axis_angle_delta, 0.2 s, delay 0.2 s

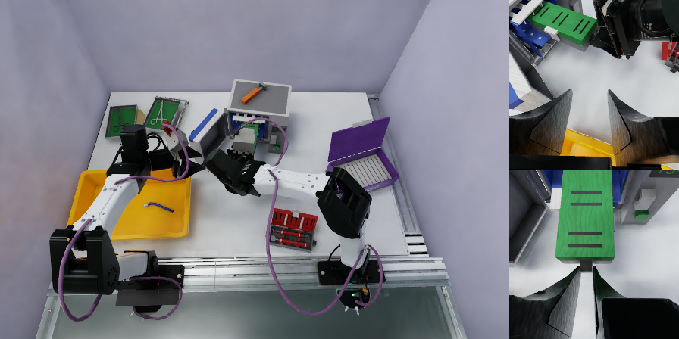R 339 17 134, 88 -14 -45, -15 -99 0, 14. L 300 149 195, 33 -91 -26, -94 -34 0, 44. Camera -168 7 956, 49 -2 -87, -3 -100 1

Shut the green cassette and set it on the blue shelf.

right position: 0.0 0.2 0.0; rotation: -0.25 0.16 0.96 0.6; gripper: 0.0
left rotation: 0.06 1.00 0.02 0.1
